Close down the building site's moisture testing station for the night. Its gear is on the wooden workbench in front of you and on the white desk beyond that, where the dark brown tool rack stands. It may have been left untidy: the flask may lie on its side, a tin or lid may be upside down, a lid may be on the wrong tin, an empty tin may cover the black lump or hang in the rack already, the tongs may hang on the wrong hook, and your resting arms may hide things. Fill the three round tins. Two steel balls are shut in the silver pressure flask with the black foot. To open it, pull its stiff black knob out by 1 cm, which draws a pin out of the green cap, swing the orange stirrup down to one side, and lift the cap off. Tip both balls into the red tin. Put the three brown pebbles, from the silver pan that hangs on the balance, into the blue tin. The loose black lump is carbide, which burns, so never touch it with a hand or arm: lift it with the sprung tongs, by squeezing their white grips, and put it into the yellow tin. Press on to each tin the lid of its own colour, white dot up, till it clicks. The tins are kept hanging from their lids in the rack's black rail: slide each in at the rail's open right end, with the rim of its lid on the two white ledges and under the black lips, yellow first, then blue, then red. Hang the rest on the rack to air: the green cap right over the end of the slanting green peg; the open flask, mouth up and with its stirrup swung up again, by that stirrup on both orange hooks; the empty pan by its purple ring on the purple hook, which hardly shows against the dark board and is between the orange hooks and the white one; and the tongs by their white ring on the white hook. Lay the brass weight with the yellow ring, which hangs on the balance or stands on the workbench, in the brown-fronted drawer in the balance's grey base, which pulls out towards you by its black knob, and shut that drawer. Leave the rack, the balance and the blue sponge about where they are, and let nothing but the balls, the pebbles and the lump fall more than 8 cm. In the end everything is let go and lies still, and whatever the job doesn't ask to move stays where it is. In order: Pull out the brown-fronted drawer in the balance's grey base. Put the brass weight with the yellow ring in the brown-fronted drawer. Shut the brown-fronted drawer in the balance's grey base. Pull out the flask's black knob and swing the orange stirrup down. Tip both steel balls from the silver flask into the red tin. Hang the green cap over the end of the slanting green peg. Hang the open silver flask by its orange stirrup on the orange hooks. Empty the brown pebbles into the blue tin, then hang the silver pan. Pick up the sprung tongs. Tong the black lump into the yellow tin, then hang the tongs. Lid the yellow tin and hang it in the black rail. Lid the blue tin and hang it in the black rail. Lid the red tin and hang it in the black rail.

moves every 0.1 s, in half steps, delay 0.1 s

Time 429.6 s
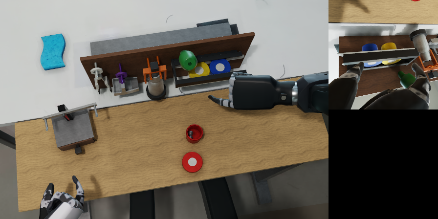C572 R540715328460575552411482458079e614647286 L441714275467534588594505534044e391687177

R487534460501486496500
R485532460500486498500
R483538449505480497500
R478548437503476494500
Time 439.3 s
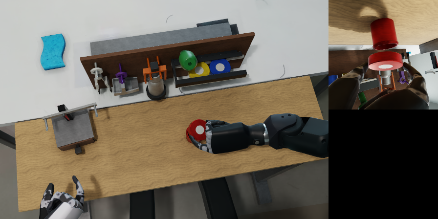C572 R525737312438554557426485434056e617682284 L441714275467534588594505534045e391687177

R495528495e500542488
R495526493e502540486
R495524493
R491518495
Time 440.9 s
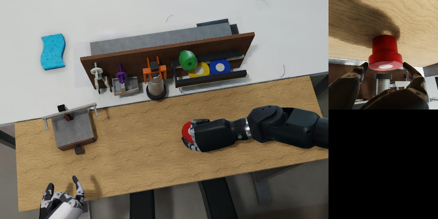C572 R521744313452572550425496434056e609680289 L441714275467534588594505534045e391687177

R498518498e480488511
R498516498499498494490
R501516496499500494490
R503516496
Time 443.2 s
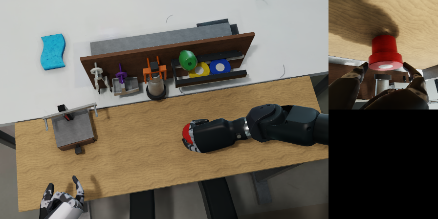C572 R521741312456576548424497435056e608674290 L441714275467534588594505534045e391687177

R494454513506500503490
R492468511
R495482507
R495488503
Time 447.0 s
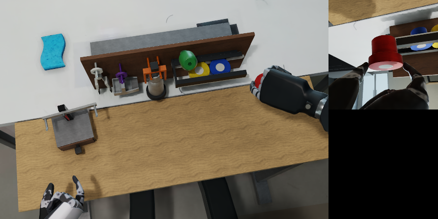C572 R564705334504575566400498508056e634646270 L441714275467534588594505534045e391687177

R526528562502516502490e489532523
R513530552500512502490e487534524
R500546542
R492550541
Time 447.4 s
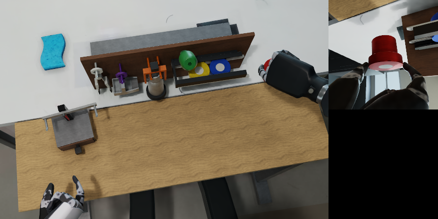C572 R570709345511574566402498519056e632650272 L441714275467534588594505534045e391687177

R486546541
R486538530
R481530522
R479522519
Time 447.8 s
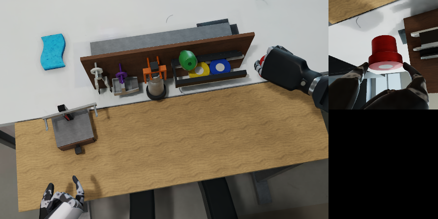C572 R570717352512575565402499519056e628656278 L441714275467534588594505534045e391687177

R480518515
R482514512
R485510510
R486508510
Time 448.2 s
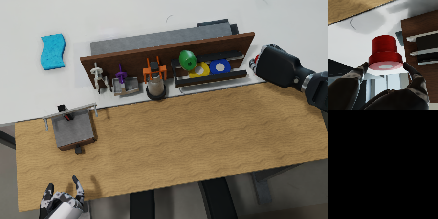C572 R567721355511575565402499519056e625658280 L441714275467534588594505534045e391687177

R485506508
R481504504
R484502502
R490498503
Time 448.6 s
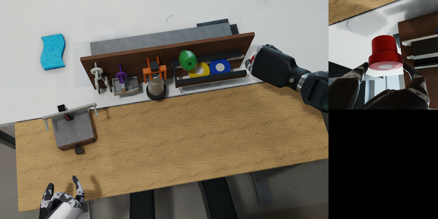C572 R565723355511576565402499518056e623659282 L441714275467534588594505534045e391687177

R494496503
R495494503
R497496504
R497496504
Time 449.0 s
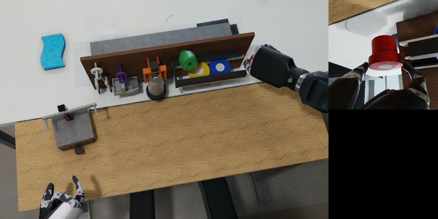C572 R565723356511575565402498518056e623660282 L441714275467534588594505534045e391687177

R498496502
R498496502
R497496504
R497496504
R498496502
R498496502
R498496502
R498494502
R494496503
R487494504504500501490
R475494505508500503490
R467494504508500503490
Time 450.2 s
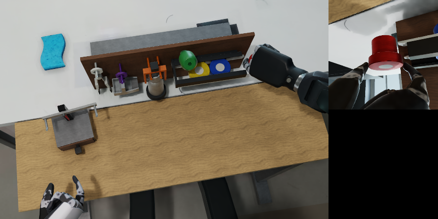C572 R564722356511574566402498519056e622660282 L441714275467534588594505534045e391687177

R468500500
R470502498
R472502498
R474500498
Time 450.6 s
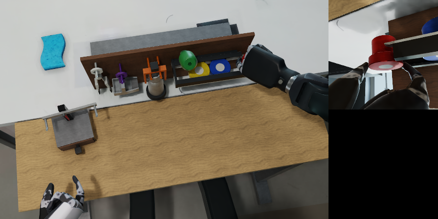C572 R559723356511573568402497519056e620661284 L441714275467534588594505534045e391687177

R480498499
R480496499
R482494500
R482494500
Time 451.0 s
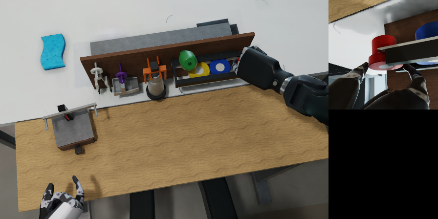C572 R556724356511573567402498519056e619662285 L441714275467534588594505534045e391687177

R484494500
R484494502
R488494500e500510500
R490494501e500510500
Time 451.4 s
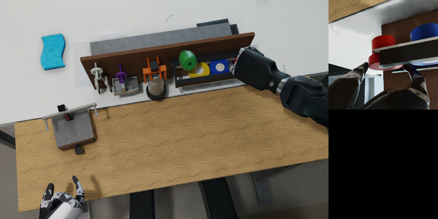C572 R554724355511573567402498519056e618663285 L441714275467534588594505534045e391687177

R494498499
R496496499
R496496499
R496496501
R496496501
R496496501
R496496501
R496496501
R498496500
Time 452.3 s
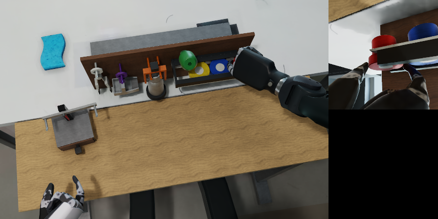C572 R554724355511573567402497519056e618664285 L441714275467534588594505534045e391687177

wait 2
R496498501
R494498501
R494498501502500500522
R496498501502500500522
R496498499502500500513
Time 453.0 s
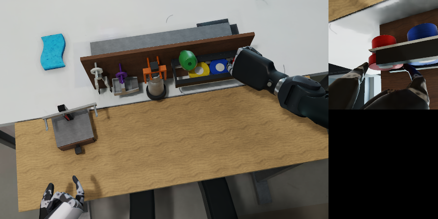C572 R553724356511573568402497519061e618664285 L441714275467534588594505534045e391687177

hold
hold
hold
R498500500498496502500
R498500500497492506500
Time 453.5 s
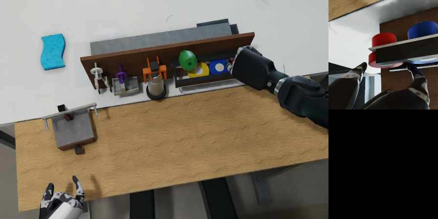C572 R553723355510572568402497518066e618664285 L441714275467534588594505534045e391687177

R500502502493482509500
R506504503490478511500
R517506508490478511514
R517506508490476513514
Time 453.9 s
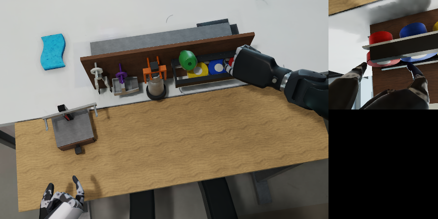C572 R551722355494575566401490503070e618664286 L441714275467534588594505534045e391687177

R519508511490476511508
R513510510488476511500
R503512506491480509500
R495514505493484507500
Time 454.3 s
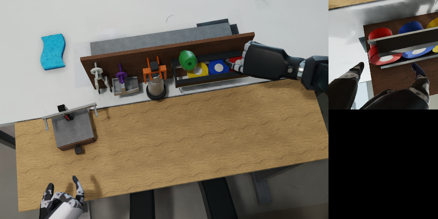C572 R553721357473576559404478484079e614666288 L441714275467534588594505534045e391687177

R480512497493490505500e461494521
R470510496496496501500e465484518
R467488502
R468486500
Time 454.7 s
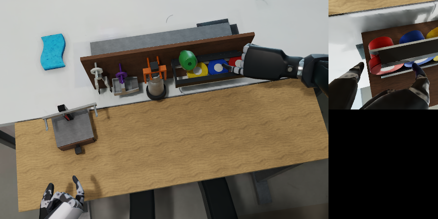C572 R551724356470578555405477481079e610666290 L441714275467534588594505534045e391687177

R478494499
R478498497
R482498496e483482508
R482498496e481480509
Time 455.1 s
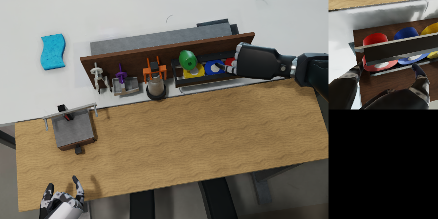C572 R547724355470578555405477480079e608665291 L441714275467534588594505534045e391687177

R476488499
R476486501
R484492500
R490496501
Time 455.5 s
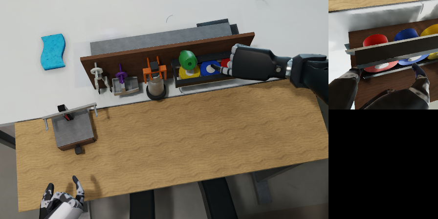C572 R544723355469578555405477480079e606663292 L441714275467534588594505534045e391687177

R490496501
R492496499e487488504
R494498499e489488505
R494492501
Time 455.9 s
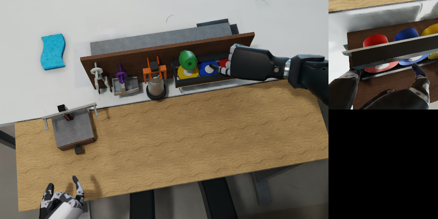C572 R543724355470578555405477480079e605662292 L441714275467534588594505534045e391687177

R495492503
R500494502
R500496502
R500496502
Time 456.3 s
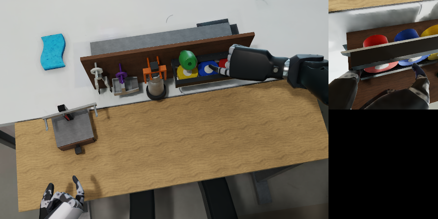C572 R543724355469578555405477480079e604661292 L441714275467534588594505534045e391687177

R500496502
R500496502
R500496502
R500496502
R500496502
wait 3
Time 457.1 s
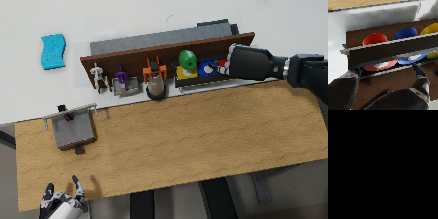C572 R543723355469578555405476480079e604661292 L441714275467534588594505534045e391687177

hold
R504494499
R508490499
R519474494
R530462486
R538448473
R543442463e547432468
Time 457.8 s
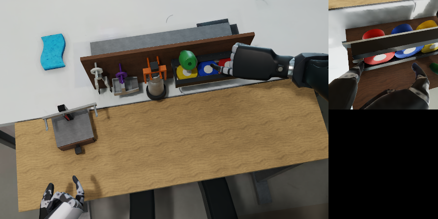C572 R544718352467578554406475478079e607657291 L441714275467534588594505534045e391687177

R547442454e554428459
R541434451508502499500
R538452443514502498500
R543476437519502496500
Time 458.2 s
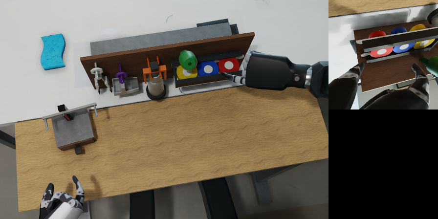C572 R550707340468576557405477477079e618646283 L441714275467534588594505534045e391687177

R540490443512502498500
R547504448515504496500
R552510446521502495500
R552516444517502496500
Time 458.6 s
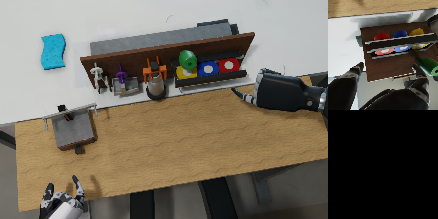C572 R556707329469568566405483473079e627643274 L441714275467534588594505534045e391687177

R557522449517504496500
R563528450519504494500
R563530450515504496500e561534438
R566530448512506498500e562538432
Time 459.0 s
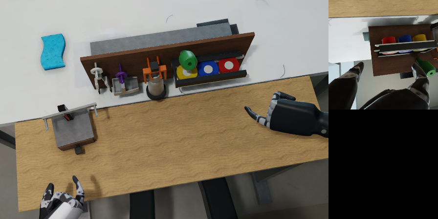C572 R563709320468558575406489469079e636645266 L441714275467534588594505534045e391687177

R580546442507510495500
R581550440501510492500
R563528454503506496500
R551518463504504499500e534518444
